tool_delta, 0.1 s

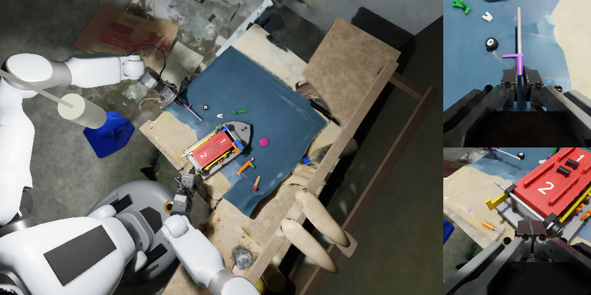R -121 1021 46, 13 63 77, 99 0 -16, 0. L -177 1066 352, 60 73 -32, -68 25 -69, 10. Camera 1087, 0 99 13, 100 0 0

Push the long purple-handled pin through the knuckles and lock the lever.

R500500500500500500500 L523504502511503514490
